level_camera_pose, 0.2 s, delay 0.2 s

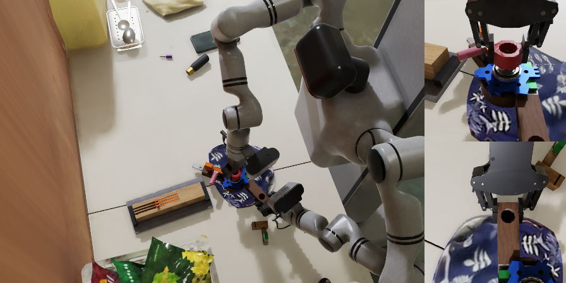R 66 1307 563, 1 100 -1, -77 0 -63, 36. L 151 1364 500, -45 71 54, 77 0 63, 29. Camera 1385, 0 89 45, 100 0 0
R517827391501600499423500437036 L538841375455571554577500563029

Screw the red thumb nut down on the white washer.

R517828391501600499423500437000 L538841375455571554577500563000
